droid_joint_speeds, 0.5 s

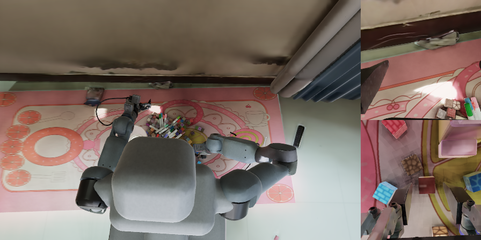R joints -23 44 -69 90 5 -24 -29, 247 -143 21, -5 25 -97, 98 19 0, 40. L joints 71 -72 -23 -102 -16 36 -1, 531 205 229, 79 -14 -60, -17 -99 0, 101. Camera -4 -48 1469, 31 2 -95, 6 -100 0

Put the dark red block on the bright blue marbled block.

[0.00, 0.00, 0.00, 0.00, 0.00, 0.00, 0.01, 1.00, 0.00, 0.00, 0.00, 0.00, 0.00, 0.00, 0.00, 0.00]
